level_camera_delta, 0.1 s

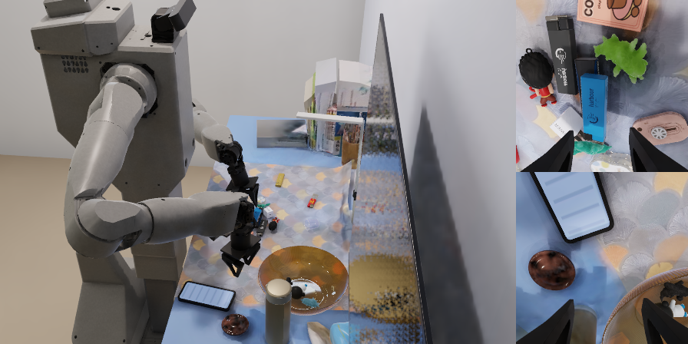R -47 1166 1219, 1 100 0, 59 0 81, 55. L -29 1240 1613, 29 95 -10, -92 30 26, 44. Camera 1304, 0 56 83, 100 0 0

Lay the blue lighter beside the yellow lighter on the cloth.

R500500500500500500501 L513515499501500499501
